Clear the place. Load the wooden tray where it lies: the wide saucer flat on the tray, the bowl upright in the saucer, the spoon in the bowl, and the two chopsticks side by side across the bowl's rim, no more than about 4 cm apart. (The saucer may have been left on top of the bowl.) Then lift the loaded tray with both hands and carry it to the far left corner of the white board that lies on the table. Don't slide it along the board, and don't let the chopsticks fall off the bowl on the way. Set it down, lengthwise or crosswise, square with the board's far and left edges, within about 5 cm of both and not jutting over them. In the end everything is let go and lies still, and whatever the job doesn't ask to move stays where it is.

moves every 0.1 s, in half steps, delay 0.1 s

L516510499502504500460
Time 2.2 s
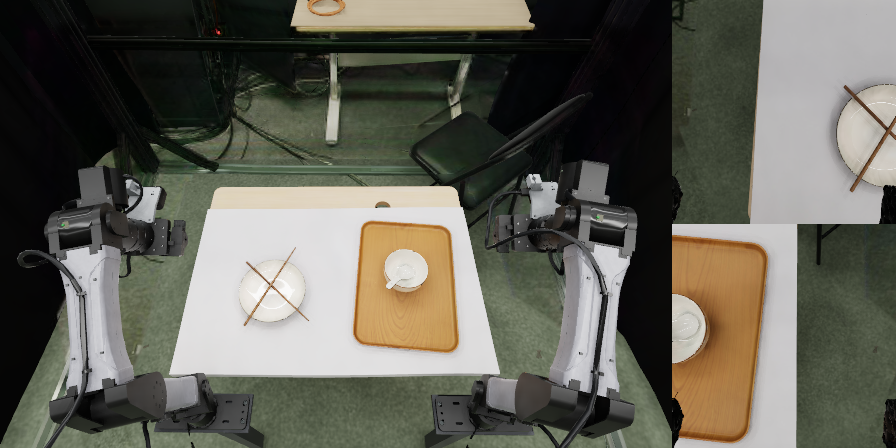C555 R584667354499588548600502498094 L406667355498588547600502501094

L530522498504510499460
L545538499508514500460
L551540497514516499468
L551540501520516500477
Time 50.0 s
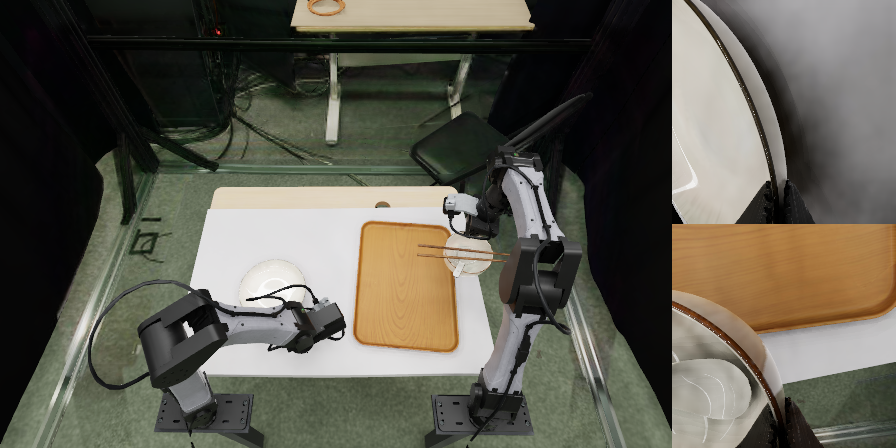C555 R575710381482598499527506596005 L459740343469577556537564433007

L500438500
L502422500
L502430502
L498442502505502497495
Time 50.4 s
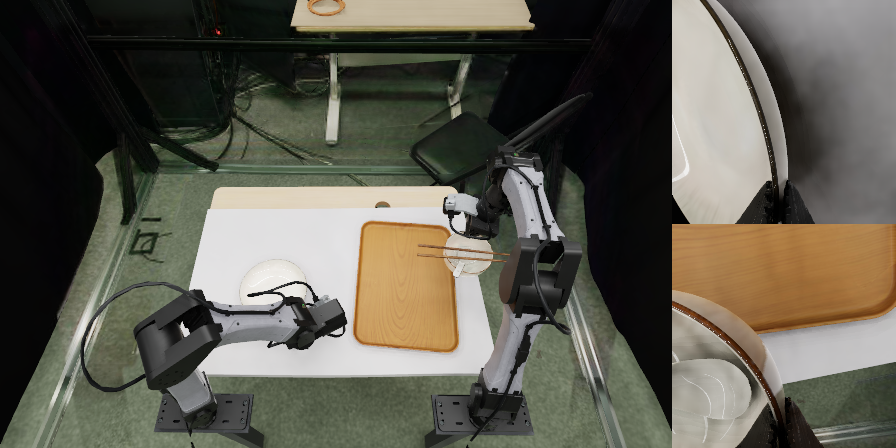C555 R575710381482598499527506596005 L460736342469578553537562431007

L494458501506502499495
L495464503
L497466505506500499495
L497466505508500498495
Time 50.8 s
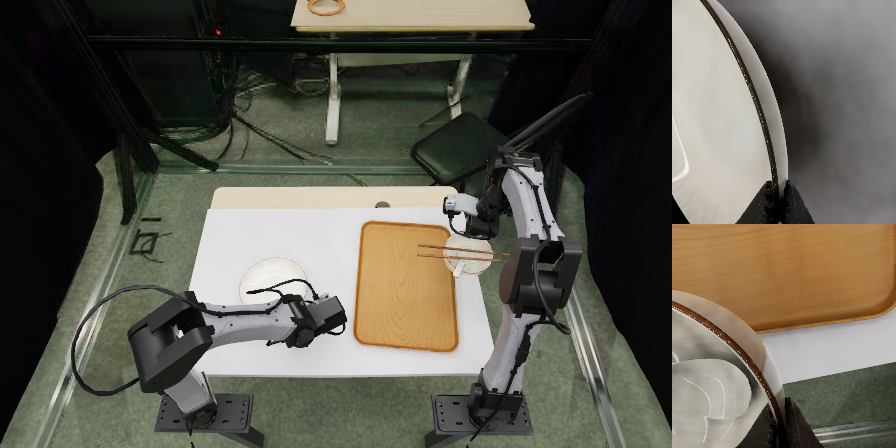C555 R575710381482598499527506596005 L460734342469579553537561430006

L499470504508500498495
L501476506508500498495
L504486507506500501495
L504492507
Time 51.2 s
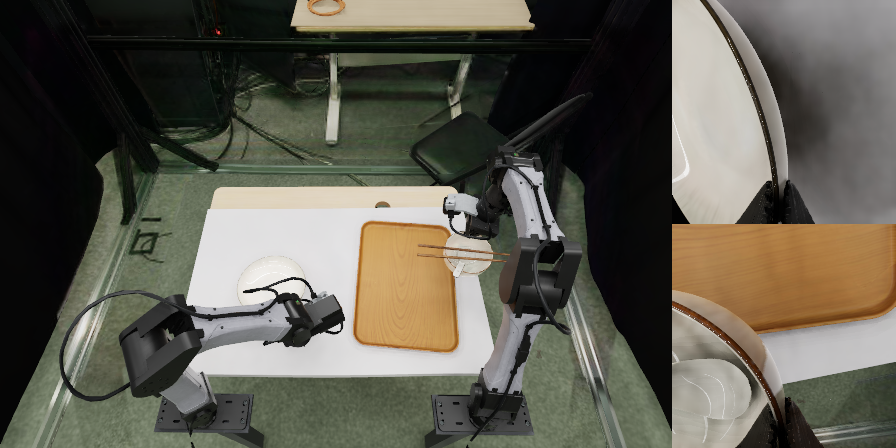C555 R575710381482598499527506596005 L459731342470579554538562431006

L503494505
L501498504
hold
hold
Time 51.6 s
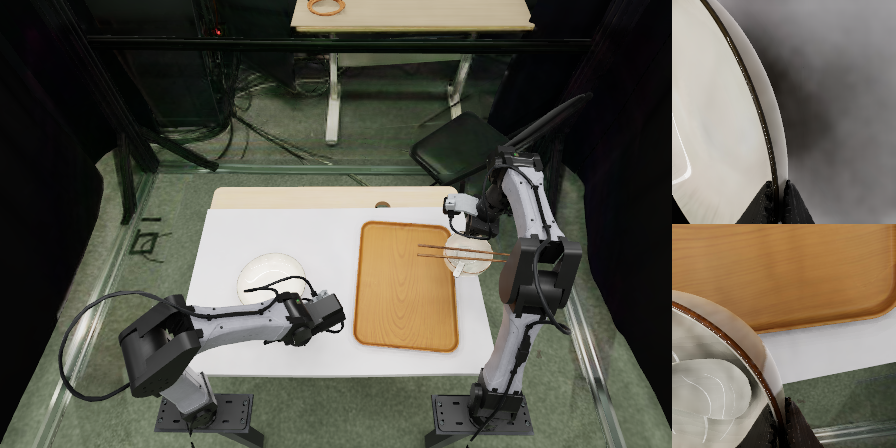C555 R575710381482598499527506596005 L459730343469578555537563432006

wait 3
L515494503500508500495
L529486504500518500495
L553482509500532500495
L572484509500542500495
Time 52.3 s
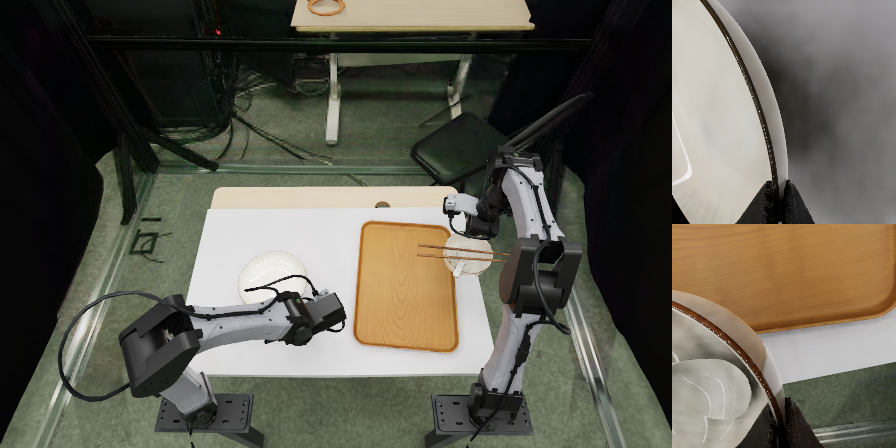C555 R575710381482598499527506596005 L461729343471577556535564431006

L587486514500550498495
L600490517501554496495
L609494520501556496495
L614500516499558494495
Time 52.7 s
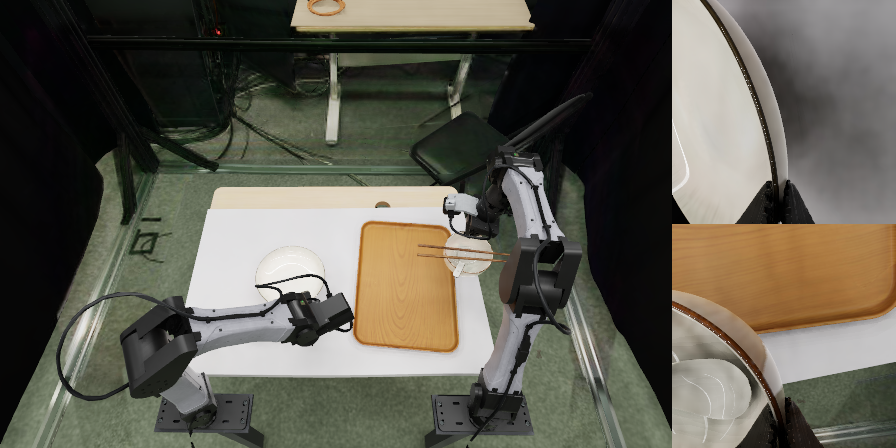C555 R575710381482598499527506596005 L469726345481577561519564426006

L620506515499560494495
L624512514496562493495
L628510513496564491495
L634508512497564488495
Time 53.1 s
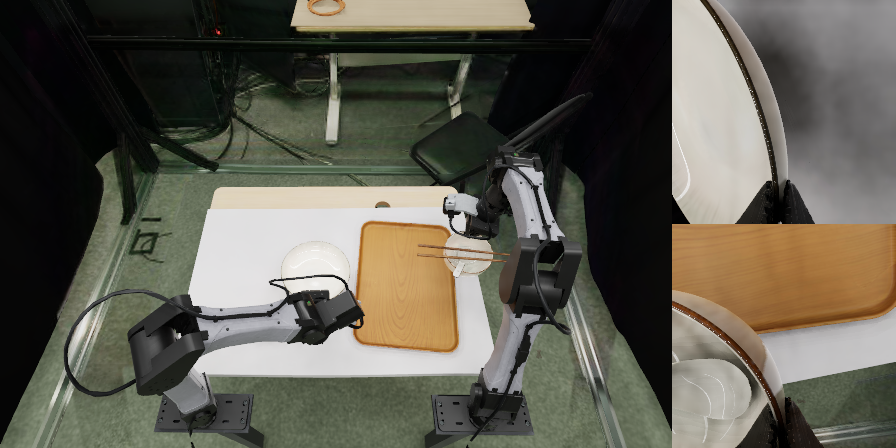C555 R575710381482598499527506596005 L481726347494577564498564423006

L638504513497564486495
L642504512499564484495
L646504512498566482495
L646502512498566482495
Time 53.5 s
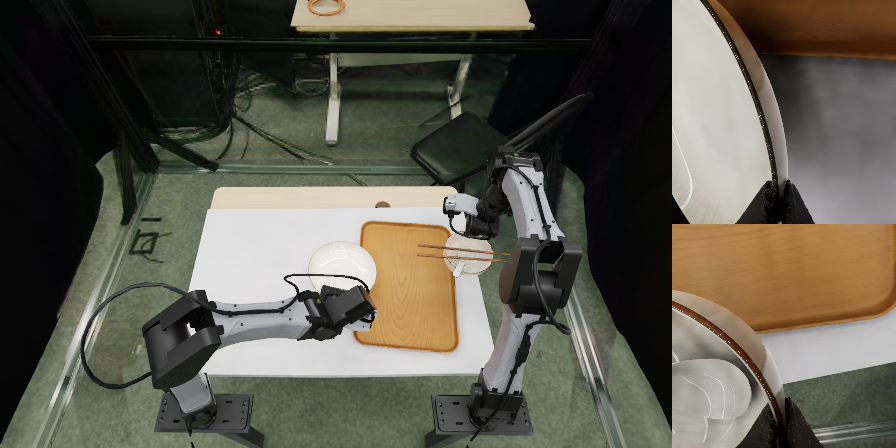C555 R575710381482598499527506596005 L493728349508578562477562425006

L646500512498566480495
L648498511497568478495
L645500510499566476495
L636500512499562476495
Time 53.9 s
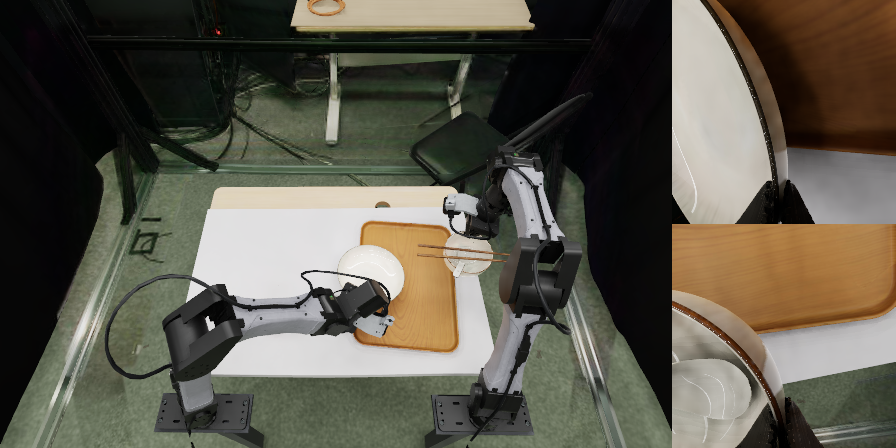C555 R575710381482598499527506596005 L507731350521580555456559432006

L619496511499552476495
L600500509498544474495
L587502506500536471495
L579506505500530471495
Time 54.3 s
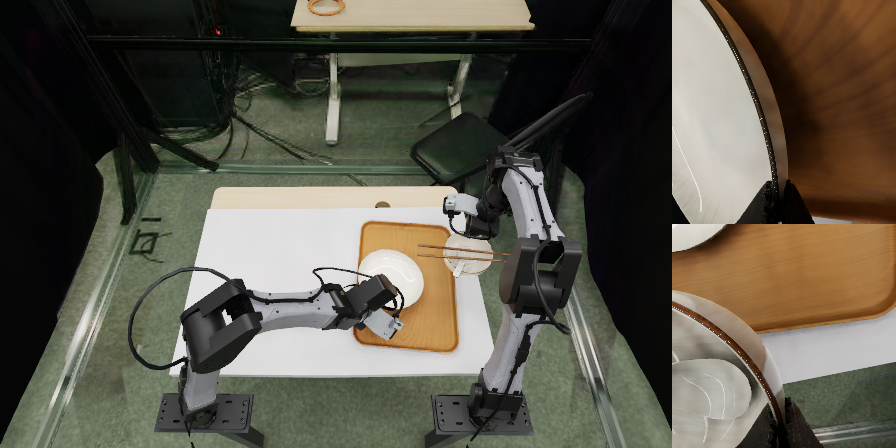C555 R575710381482598499527506596005 L515735351530582549444557440006

L575506504500526471495
L567508500498522474495
L561512497497520476495
L554514494495520477495
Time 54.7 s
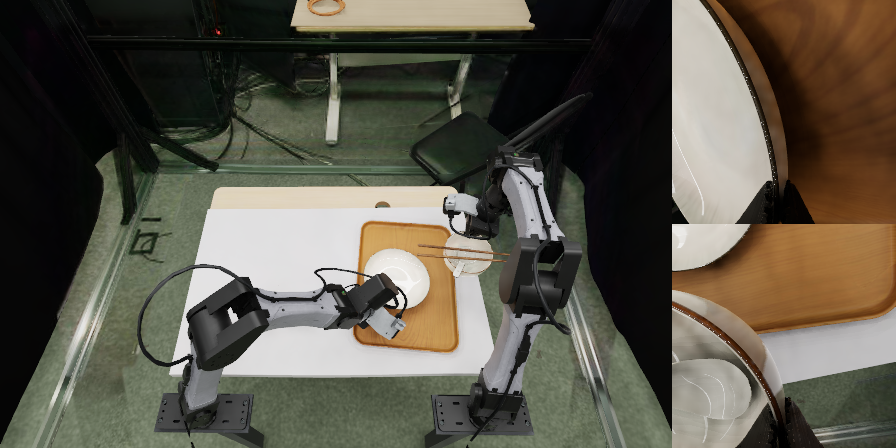C555 R575710381482598499527506596005 L518736352534580549443559443006

L552520493495518478495
L547522492493518479495
L545520490494518481495
L541518489492518481495
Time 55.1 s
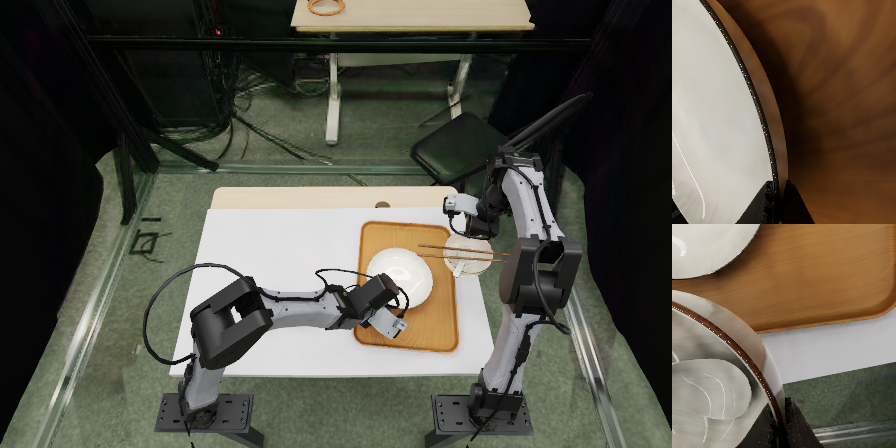C555 R575710381482598499527506596005 L520737353536579550443561444006

L538516488492518483495
L538516488492518483495
L538516488492518483495
L538516488492516483495
L536516486492516483495
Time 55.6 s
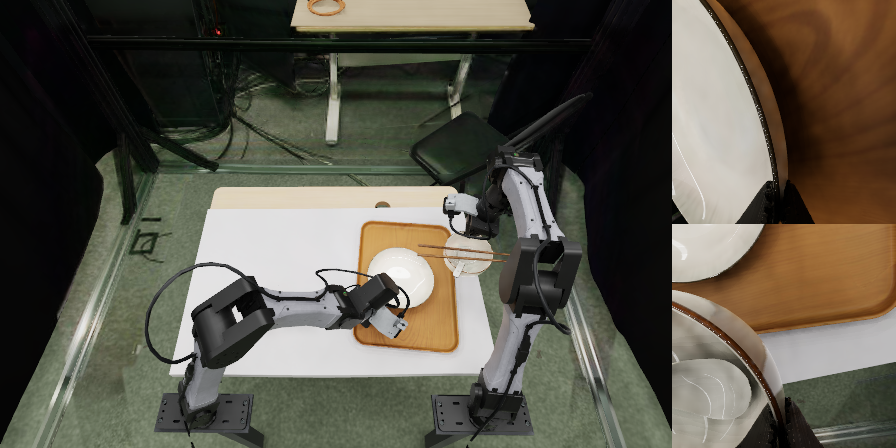C555 R575710381482598499527506596005 L521738353537578550444562445006

L531512483493514485495
L524508480491514488495
L521504481492512491495
L517502482493508495495
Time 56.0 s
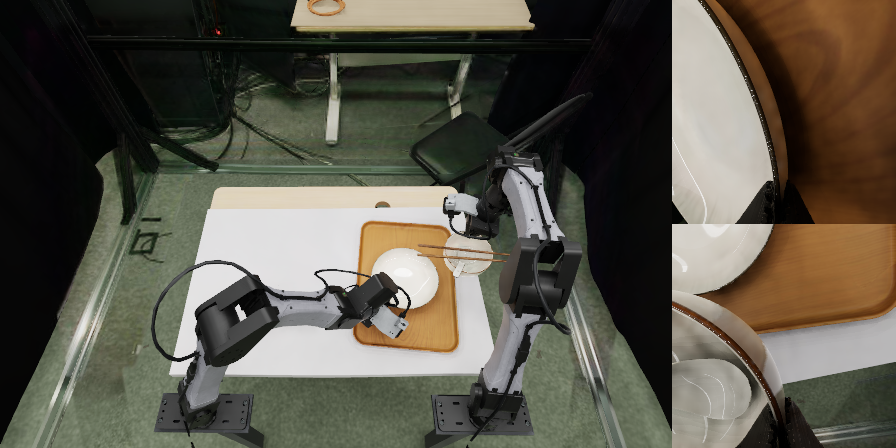C555 R575710381482598499527506596005 L523739354543577548445564446006

L510500488495506497495
L505500493
hold
hold
